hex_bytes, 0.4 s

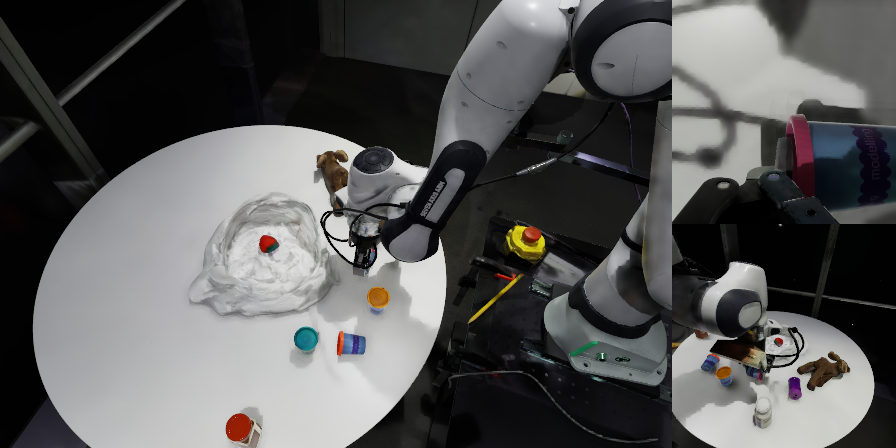R 67 826 503, 1 100 1, -25 1 -97, 59. Camera 860, 0 80 60, 100 0 0

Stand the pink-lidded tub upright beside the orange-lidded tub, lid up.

7FF7FF83B7FC7FD7F8C8B
